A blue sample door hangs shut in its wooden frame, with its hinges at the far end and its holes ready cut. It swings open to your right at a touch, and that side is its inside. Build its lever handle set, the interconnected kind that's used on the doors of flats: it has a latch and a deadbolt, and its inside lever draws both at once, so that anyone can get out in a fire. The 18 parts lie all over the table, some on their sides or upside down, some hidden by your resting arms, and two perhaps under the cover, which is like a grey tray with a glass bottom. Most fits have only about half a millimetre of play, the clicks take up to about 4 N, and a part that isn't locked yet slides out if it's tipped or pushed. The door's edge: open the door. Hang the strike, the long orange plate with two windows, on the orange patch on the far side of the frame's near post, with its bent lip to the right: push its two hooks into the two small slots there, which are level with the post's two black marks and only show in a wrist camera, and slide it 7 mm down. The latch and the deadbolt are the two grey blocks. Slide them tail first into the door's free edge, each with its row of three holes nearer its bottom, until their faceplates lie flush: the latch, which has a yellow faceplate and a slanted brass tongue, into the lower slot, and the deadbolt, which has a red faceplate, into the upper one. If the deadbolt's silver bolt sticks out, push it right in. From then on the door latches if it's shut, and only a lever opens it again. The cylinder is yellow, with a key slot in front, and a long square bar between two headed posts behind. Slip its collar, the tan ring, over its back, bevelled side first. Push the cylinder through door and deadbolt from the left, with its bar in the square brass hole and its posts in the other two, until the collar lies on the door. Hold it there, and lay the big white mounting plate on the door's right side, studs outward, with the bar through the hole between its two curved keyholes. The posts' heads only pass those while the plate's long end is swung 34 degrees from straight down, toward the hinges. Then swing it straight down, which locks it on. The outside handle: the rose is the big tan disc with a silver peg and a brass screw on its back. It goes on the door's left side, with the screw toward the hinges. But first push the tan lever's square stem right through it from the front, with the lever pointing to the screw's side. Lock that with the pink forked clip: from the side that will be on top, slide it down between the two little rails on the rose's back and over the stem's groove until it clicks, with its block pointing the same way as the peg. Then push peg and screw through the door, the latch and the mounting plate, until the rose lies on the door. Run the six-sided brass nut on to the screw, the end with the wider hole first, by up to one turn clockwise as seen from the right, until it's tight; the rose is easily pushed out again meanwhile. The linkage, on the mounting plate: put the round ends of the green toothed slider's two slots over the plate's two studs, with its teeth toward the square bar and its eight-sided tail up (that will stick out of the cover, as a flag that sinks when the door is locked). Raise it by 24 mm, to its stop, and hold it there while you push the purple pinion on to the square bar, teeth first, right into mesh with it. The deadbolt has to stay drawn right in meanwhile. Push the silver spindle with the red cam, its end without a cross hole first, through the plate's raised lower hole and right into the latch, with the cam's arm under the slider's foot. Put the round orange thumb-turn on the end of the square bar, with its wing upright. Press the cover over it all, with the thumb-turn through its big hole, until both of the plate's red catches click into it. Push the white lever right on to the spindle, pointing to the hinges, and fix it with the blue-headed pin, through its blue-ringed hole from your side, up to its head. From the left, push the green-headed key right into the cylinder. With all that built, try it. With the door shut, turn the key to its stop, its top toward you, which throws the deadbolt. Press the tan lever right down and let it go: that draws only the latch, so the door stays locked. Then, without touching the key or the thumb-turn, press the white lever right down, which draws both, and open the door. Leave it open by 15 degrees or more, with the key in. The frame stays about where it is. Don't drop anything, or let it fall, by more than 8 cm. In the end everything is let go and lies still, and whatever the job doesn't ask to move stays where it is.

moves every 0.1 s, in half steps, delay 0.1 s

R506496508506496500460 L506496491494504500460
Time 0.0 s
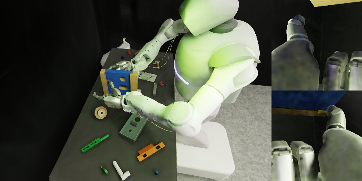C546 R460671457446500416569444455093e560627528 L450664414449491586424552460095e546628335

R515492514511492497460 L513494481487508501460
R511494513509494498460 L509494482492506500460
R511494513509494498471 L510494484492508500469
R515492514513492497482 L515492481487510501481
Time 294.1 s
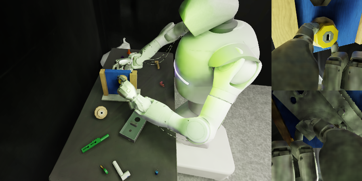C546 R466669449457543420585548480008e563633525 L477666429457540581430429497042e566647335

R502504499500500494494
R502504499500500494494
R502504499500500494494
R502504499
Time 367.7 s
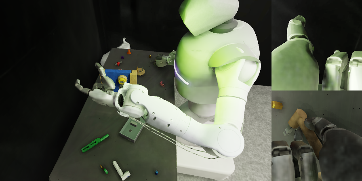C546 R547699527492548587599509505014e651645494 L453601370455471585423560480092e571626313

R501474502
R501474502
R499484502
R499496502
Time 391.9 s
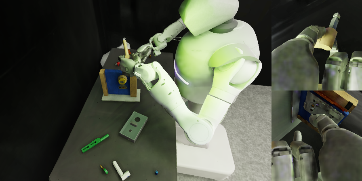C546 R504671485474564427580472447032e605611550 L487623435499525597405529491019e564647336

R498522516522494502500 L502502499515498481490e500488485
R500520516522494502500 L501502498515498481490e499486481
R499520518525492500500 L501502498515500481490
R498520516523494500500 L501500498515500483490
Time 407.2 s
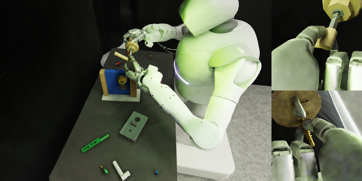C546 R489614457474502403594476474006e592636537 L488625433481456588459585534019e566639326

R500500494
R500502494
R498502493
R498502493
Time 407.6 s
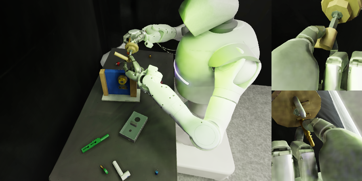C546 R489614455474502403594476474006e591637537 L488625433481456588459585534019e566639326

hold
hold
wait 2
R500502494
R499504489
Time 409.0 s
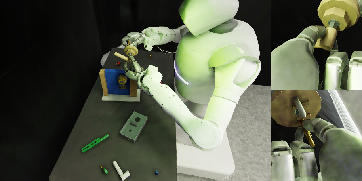C546 R488616450474502403594476474006e589640534 L488625433481456588459585533019e566639326

R498502493
R497502495
R497502495
R499502496
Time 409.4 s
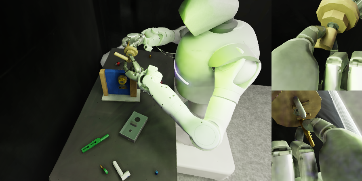C546 R488617449474502403594476475006e588641533 L488625433481456588459585533019e566639326

R499502496
R498502493
R498502493
R497502495
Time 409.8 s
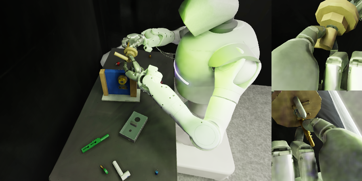C546 R487617448474502403594476475006e587642532 L488625433481456588459585533019e566639326

R497502495
R499502496
hold
hold
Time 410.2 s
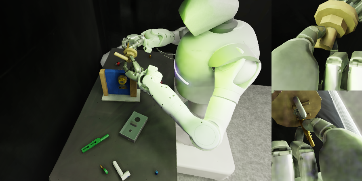C546 R487618447474502403594476475006e587642531 L488625433481456588459585533019e566639326

hold
hold
hold
R499502498
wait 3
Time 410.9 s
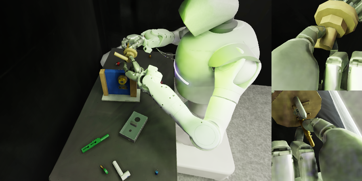C546 R487618446474501403594476474006e587642531 L488625433481456588459585533019e566639326

hold
R500500500501500498520
R500500500501500498520
R500500500500500500513
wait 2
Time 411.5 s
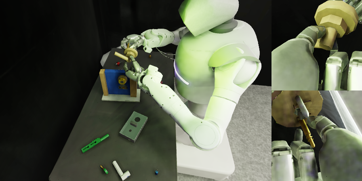C546 R487618446474502404593475474021e587642531 L489625433482456588459585534019e566639326

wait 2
R502500507
R505500512
R505500514
R505500514
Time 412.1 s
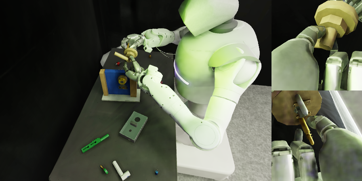C546 R487618448474502404593475474021e588642532 L488625433482456588459585534019e566639326

R503500511
R504500509
R502500507
R502500507
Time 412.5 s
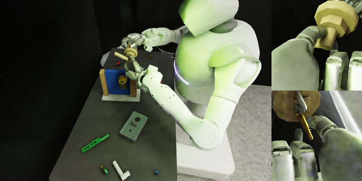C546 R488618450474502404593475474021e589641533 L488625433481456588459585534019e566639326

R502500507
R504500507
R504500507
R502500507
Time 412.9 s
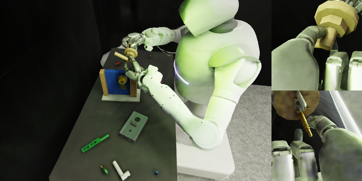C546 R488618452474502404593475474021e590640534 L488625433481456588459585534019e566639326

R502500507
R502500507
R502500507
R502500507
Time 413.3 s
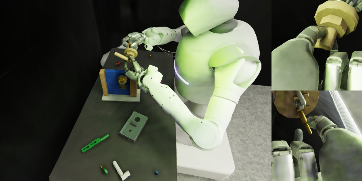C546 R489618453474502404593475474021e591639535 L488625433481456588459585534019e566639326

R502500507
R502500507
R503500503
hold
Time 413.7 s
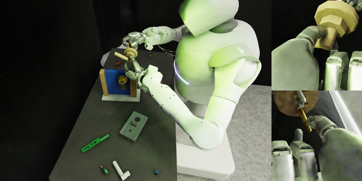C546 R489618455474502404593475474021e592638536 L488625433481456588459585534019e566639326

hold
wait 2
R503498513499500498508
R506500524499500498508
R509502527
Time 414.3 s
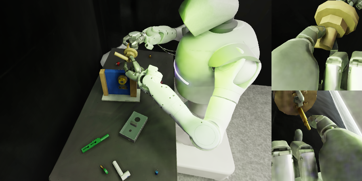C546 R490618456474501404593474474026e593637537 L488625433481456588459585534019e566639326

R508502519
R508508508495502486500
R511514505490504475500
R511518505487506470500
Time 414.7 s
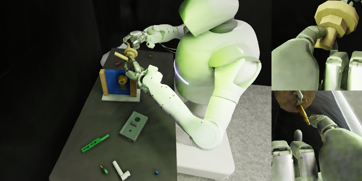C546 R492619460473501404591467474028e597635539 L488625433481456588459585534019e566639326

R513520506488508468500
R515520506488506468500
R513520506486506467500
R513520506486508467500
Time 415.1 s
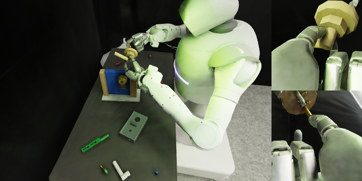C546 R494622461469499405581447474028e600634540 L488625433481456588459585534019e566639326

R513520506488506468500e508470519
R513520506488506466500e504460524
R515520506488506468500
R515520506486506467500
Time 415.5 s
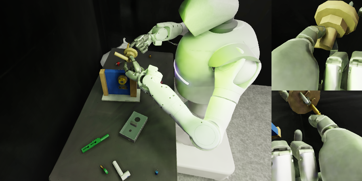C546 R497627462463497407561424478028e602629543 L488625433481456588459585534019e566639326

R513520506486506467500e501464519
R515520506488508468500e498452524
R514522508490508468500
R515522504488508468500
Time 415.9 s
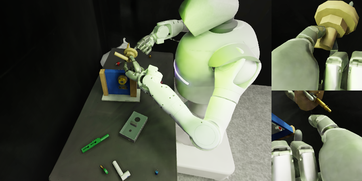C546 R500631463457498410540410483028e603623546 L488625433481456588459585534019e566639326

R517522505488508468500e499468512
R512514503493504480500e495458517
R509514504494504482500
R513520506492506477500
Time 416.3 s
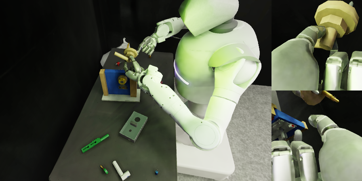C546 R503635464453500412523403488028e603618548 L488625433481456588459585534019e566639326

R512516503493506480500e497468510
R514516504493506480500e495460511
R515520506494508478500
R514520504493506480500
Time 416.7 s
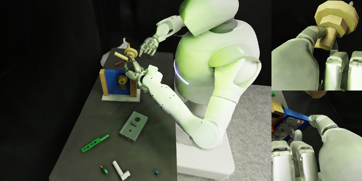C546 R505638465450502414506400494028e603613549 L488625433481456588459585534019e566639326

R514518504493506480500e498476506
R515520506494508478500e496468507
R513518506495506480500
R515520504493506480500
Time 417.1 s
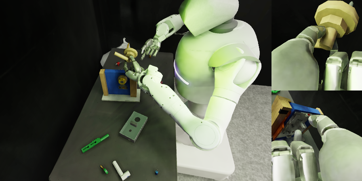C546 R509643466445507417488401500028e603609550 L488625433481456588459585534019e566639326

R517522505494508478500
R517522505493508480500
R516522502493508480500e495476505
R515524504495508478500e493474504
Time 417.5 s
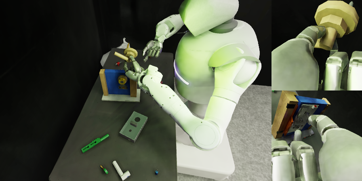C546 R513648467442511419472404507028e604607551 L488625433481456588459585534019e566639326

R515520506497508481500
R512512503497504489500
R512514503495504486500
R514520504494506482500
